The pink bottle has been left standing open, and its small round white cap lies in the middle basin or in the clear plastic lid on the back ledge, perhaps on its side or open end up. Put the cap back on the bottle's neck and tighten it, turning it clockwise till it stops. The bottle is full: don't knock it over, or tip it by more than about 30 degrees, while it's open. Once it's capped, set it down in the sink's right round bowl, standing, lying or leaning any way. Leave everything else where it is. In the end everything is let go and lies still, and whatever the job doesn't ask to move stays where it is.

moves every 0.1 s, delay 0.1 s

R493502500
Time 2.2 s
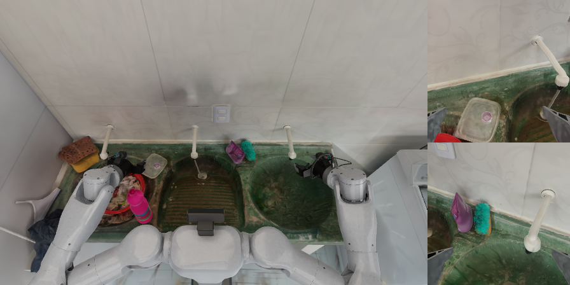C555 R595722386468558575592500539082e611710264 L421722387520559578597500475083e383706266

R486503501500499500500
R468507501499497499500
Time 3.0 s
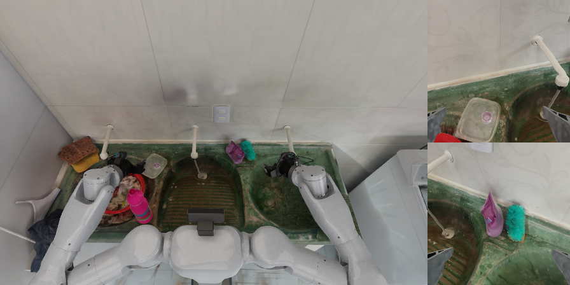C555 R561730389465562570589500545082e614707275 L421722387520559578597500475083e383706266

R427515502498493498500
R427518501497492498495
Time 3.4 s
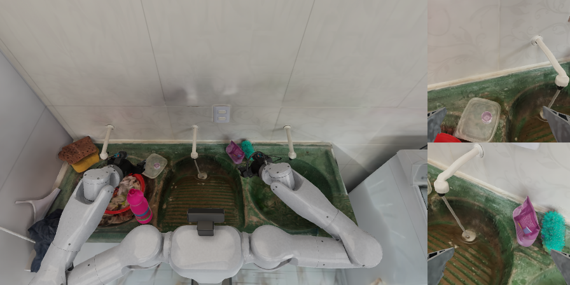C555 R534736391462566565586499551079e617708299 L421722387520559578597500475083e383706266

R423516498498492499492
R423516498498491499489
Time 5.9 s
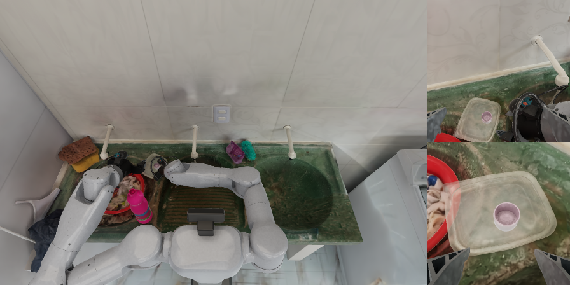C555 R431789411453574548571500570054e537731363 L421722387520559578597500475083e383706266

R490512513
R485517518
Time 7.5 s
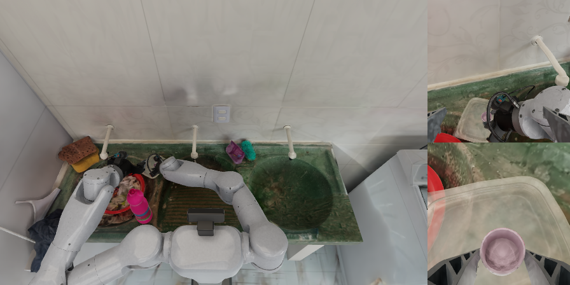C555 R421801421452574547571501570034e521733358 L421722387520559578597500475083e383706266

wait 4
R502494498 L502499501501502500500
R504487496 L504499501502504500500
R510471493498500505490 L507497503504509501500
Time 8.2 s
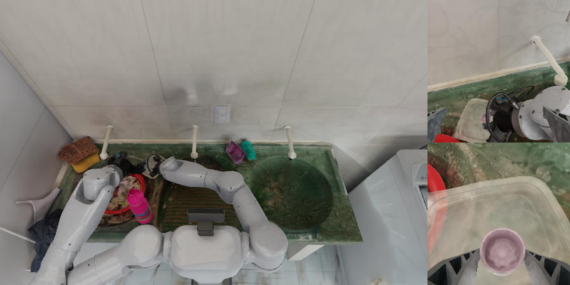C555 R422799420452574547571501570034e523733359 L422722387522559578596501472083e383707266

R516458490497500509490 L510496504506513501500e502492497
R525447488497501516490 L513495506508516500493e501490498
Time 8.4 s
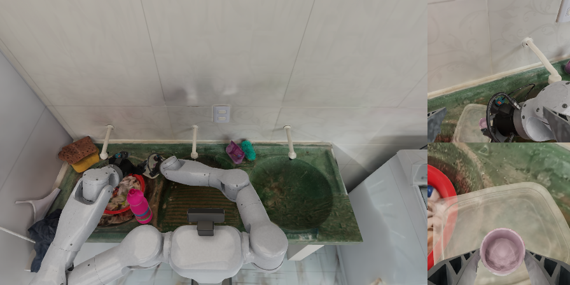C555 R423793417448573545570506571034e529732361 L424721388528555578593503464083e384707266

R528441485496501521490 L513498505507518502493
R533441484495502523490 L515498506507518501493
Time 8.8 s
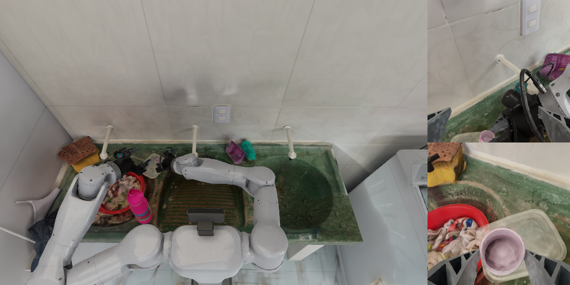C555 R432768410428556542565532569034e554732363 L431719390548546574580511441074e383705268

R531449487493501526490 L515497507508519501500
R529456491493502528490 L516497506507519501495
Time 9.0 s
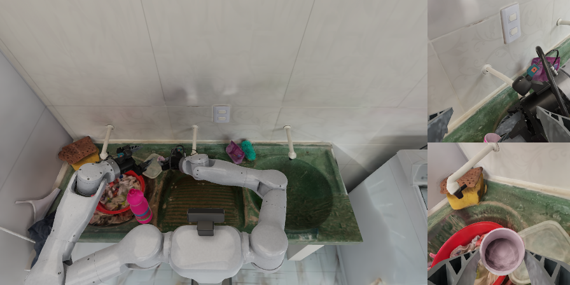C555 R437756406418542539557548567034e565734360 L434717391558542569570516431071e381705272

R527461493493502530490e536525473 L516496506508519501500
R526468494491501530490 L516496507508519501495
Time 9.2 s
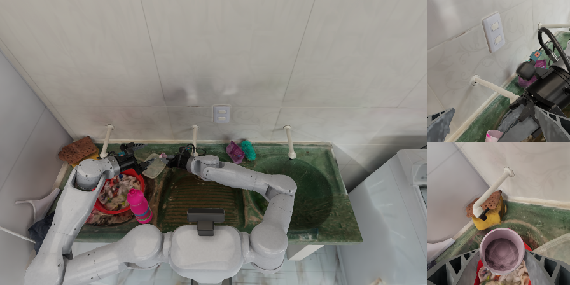C555 R442746404411525538545562565034e573738355 L438716392568539563560521423068e380706277

R524470496491501530490 L516497507508519502500
R524471497491502530490 L516496507508519502494
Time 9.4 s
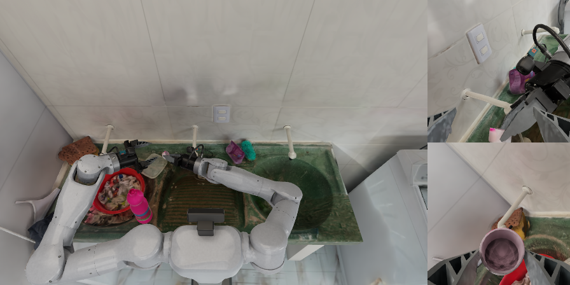C555 R447738402407506537529574561034e578743349 L441715393576536555548527416065e378706283

R523470496491502531490 L516496507508519501500
R522469495491501531490 L517495507508519501495
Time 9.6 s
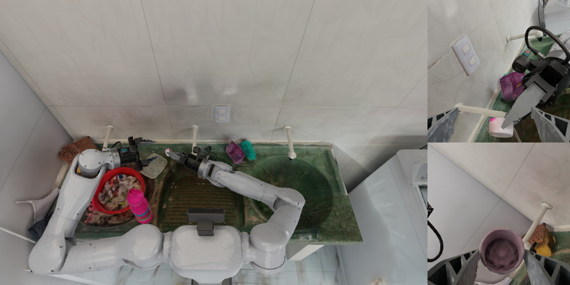C555 R451731401409486538511582556034e581748345 L445714394582534546535533412061e377707290

R521470495491501531490 L517496507508519501500
R518472496492501528490 L515495507508518501495
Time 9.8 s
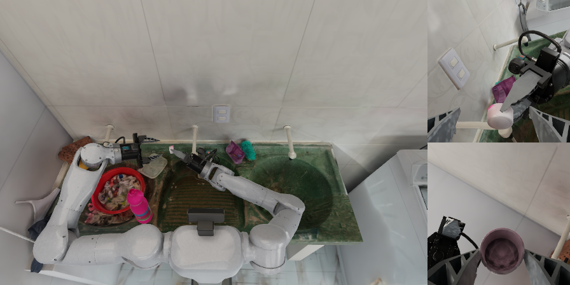C555 R456723400414468540492586551034e581753340 L448714395588532535521539410058e377708298

R515475495493500525490 L513495507507516501500
R510482496495500517490 L510495505505510500500
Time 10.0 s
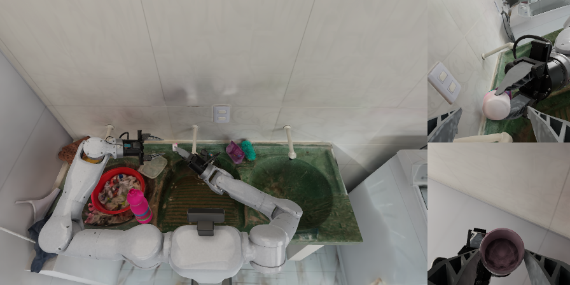C555 R460718400423453543475585547034e579758337 L451713396592531525509544411055e378709305

R506490497497500510490 L506497503503506500500
R503494499499500505490 L502498501502503500500
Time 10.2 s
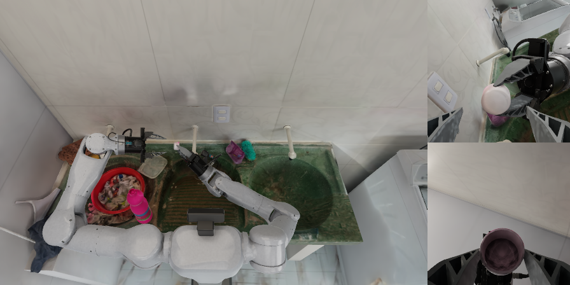C555 R462715399428447544466583544034e577760335 L453712397593531520504546412055e378710310

R501498500 L501498501
hold
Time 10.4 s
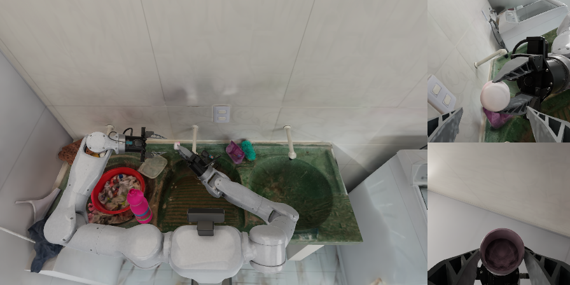C555 R462714398429445545464582544034e576761335 L453712397593531519502547412055e379710311

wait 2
L505500501500500501500
L510501502499500502500
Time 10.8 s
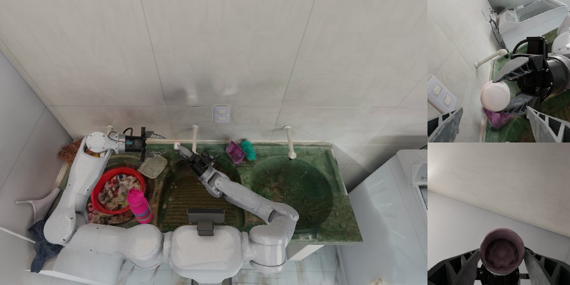C555 R462714399429445545464582544034e576761335 L453712397593531519502547412055e379710311

L518503502499501503495
L522505502499502503495
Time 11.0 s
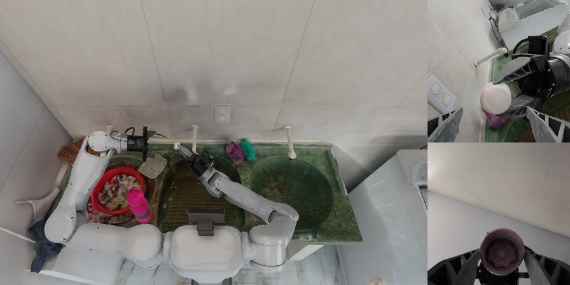C555 R462714399429445545464582544034e576761335 L456713398593533519502547412053e379710312

L520505501
L516505501
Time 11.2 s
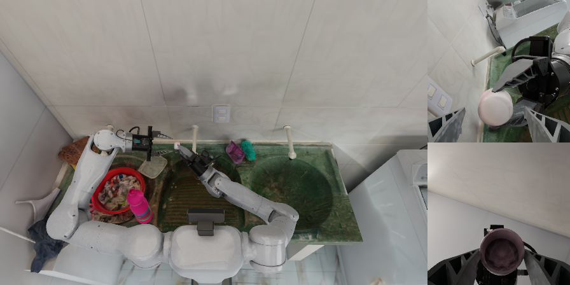C555 R462714399429445545464582544034e576761335 L460713398592534518500547412050e379710315

L510505501
L507504500
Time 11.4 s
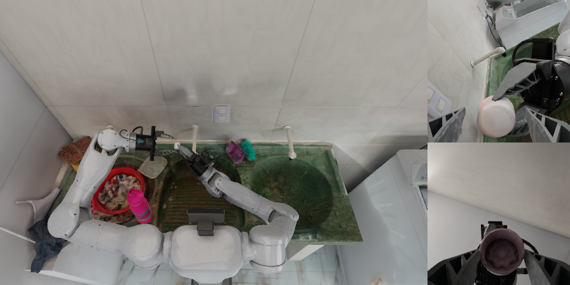C555 R462714399429445545464582544034e576761335 L463714398592534518499547412050e380710316

L503503500
L501503500
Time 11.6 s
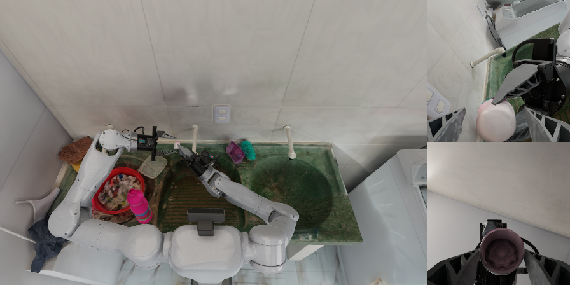C555 R462714399429445545464582544034e576761335 L464714398592534518499547412050e380710316

L500503500499500501460
L500503500499500501460
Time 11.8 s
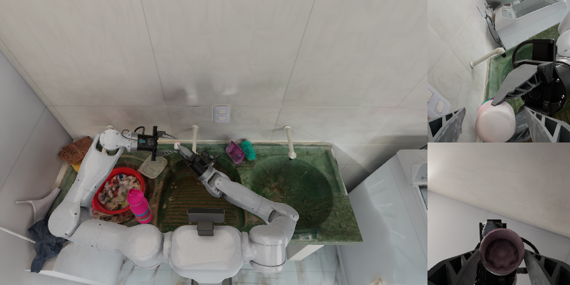C555 R462714399429445545464582544034e576761335 L464714398592534517499547412043e380710316

L500502500500500500465
L500502500500500500467
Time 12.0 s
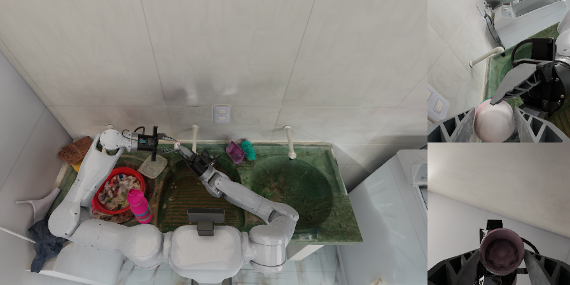C555 R462714399430445545464582544034e576761335 L464714398592535517499547412033e380710316

L500502500500500500467
L500501500500500500467
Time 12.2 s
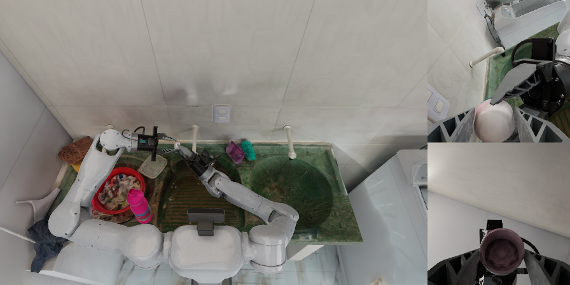C555 R462714399430445545464582544034e576761335 L464714398592535517499547412033e380710316

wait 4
R499500500500500500522
R499500500500500500522
R500500500500500500517
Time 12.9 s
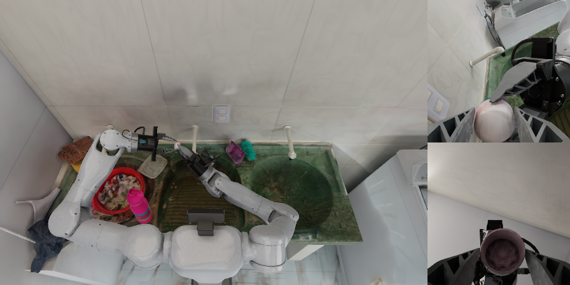C555 R462714399430445545464582544044e576761335 L464715398592535517499547412033e380710316

hold
hold
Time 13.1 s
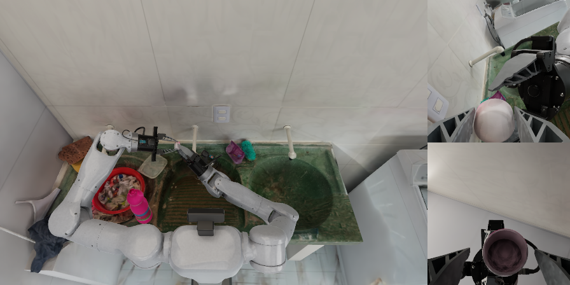C555 R462714399430445545464582544054e576761335 L464715398592535517499547411033e380710316

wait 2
R505504497
R509508493
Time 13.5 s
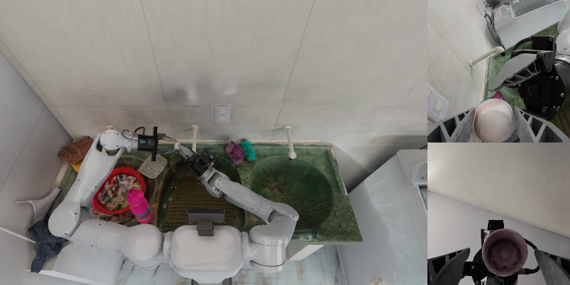C555 R463714398430445545463582544054e576761335 L464715398592535517499547412033e380710316

R511516486504498496500
R511521480508497492500
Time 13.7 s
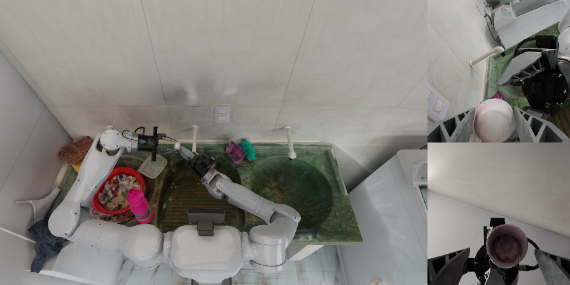C555 R464715396429445543464582545054e579761333 L464715398592535517499547412033e380710316

R503523476515496487506 L501500501498498502490
R493522472520494483506 L503500501496496503490
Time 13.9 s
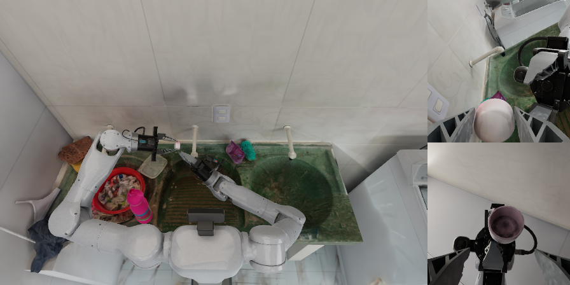C555 R466719391424446536468580551055e583759332 L464715399592535518499546411033e380710316

R486519474523493480508 L507497501492491507490
R482516474525492478506 L509497502489488511490
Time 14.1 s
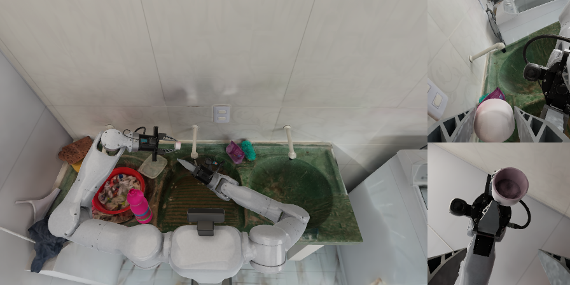C555 R463724384415452524476575562060e586756333 L464715399590540520503541409033e380710317

R480514474526491478508 L512494501487486513490
R480513474526492479505 L514495502485483514490
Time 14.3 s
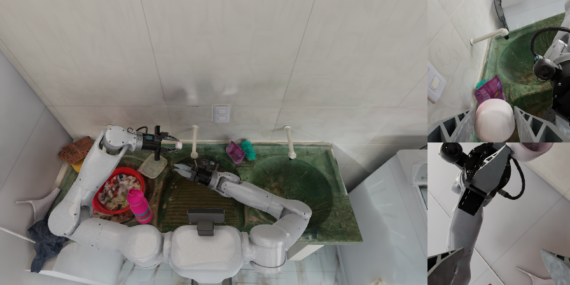C555 R459728378407464510483565574066e587751336 L466715400583550525509532406033e381708318

R480513475526492479507 L516493502485483514490
R480512473526491479505 L516493502485483514490
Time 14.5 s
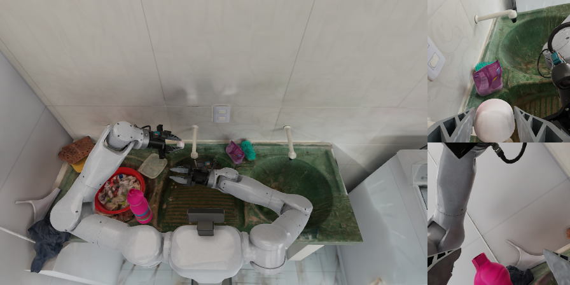C555 R454731373402479499487553584070e588747340 L468715400573562529520521404033e382706323

R479510472526491479508 L516494502485484515490
R478510470527491479506 L515494502484484515490
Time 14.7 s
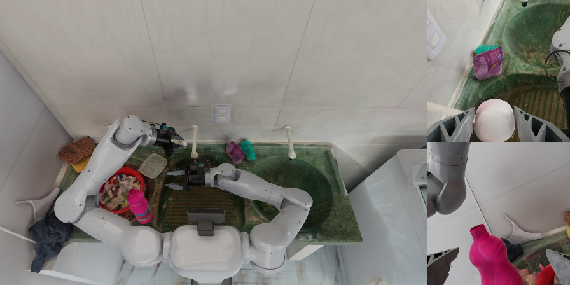C555 R450735367401496490489538592074e586742345 L472714400563572529530512405033e386700328

R480509473524491482506 L508495505485482517490e541388485
R482507476521492484500 L501494507485479518490e557387479
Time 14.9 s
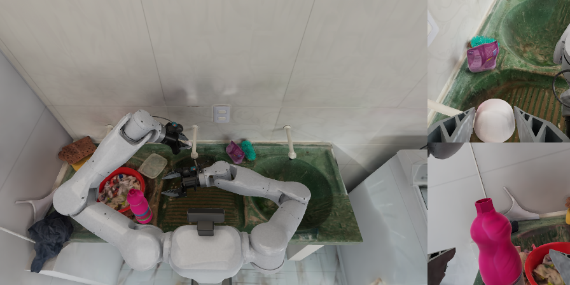C555 R446738361402514485488522597079e584736350 L477714399557578524534504406033e390687330

R487504483515495489500 L493493509489480516490e554410479
R491500488509496494500 L488492511494483513490e545438482
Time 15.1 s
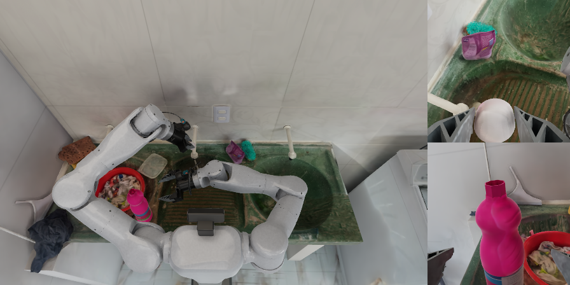C555 R443740357405527483486511598081e580732354 L479714399547586520543497410033e399671328

R496501495504498497500 L491494508500493508490
R498500498 L497500503
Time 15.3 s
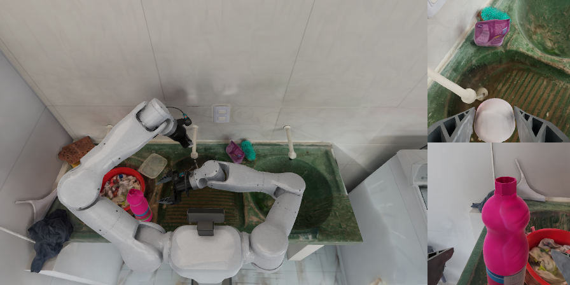C555 R442740355407531482483506598081e579730356 L477713401539590522552499414033e406660325

hold
hold
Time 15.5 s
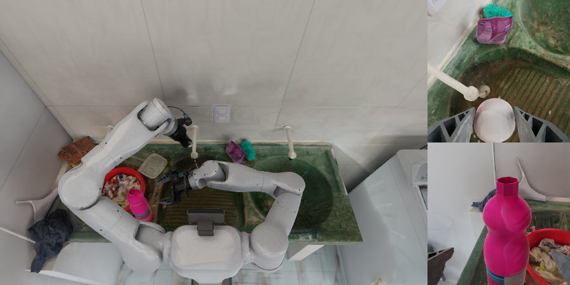C555 R442740355407532482483506598081e578730356 L477713401537590522552500415033e407659325

hold
R492505500
R485510499
R470517496501500500500
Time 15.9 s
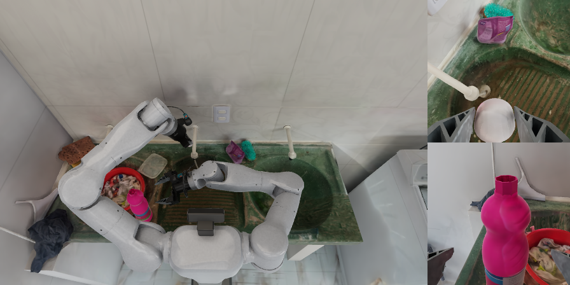C555 R440741355407532483483505598081e576730357 L476713401537590523552500415033e408659325

R458523495
R456521490501499500500
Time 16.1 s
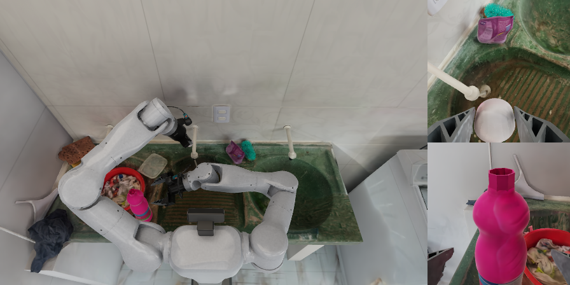C555 R433745356407532484484504599081e571732359 L476713401537590523552500415033e408659325

R460516490
R469509491
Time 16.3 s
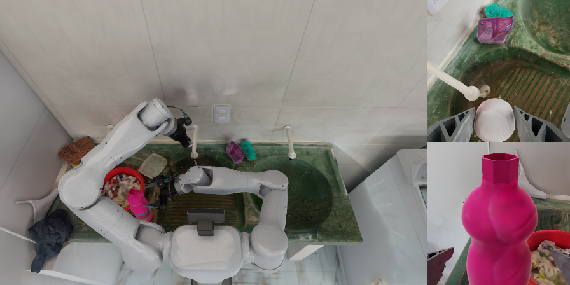C555 R425750354407533484484503599081e563734360 L476713401537590523552500415033e408659325

R477506494
R486504496
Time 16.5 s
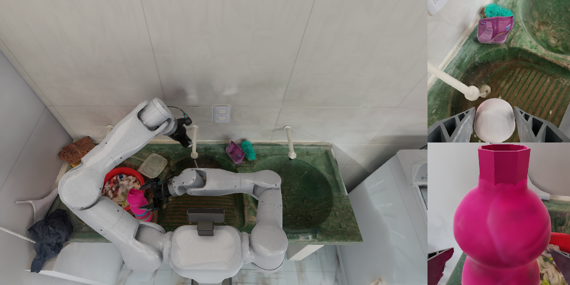C555 R419751353407533484484503599081e557735361 L476713401537590523552500415033e408659325

R492503498
R497501499
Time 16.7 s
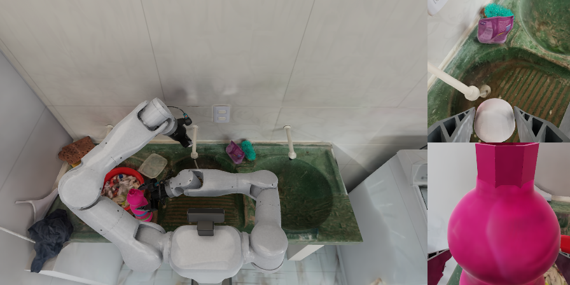C555 R417752352407533483483503599081e554736361 L476713401537590523552500415033e408659325

hold
R499500500499500501460
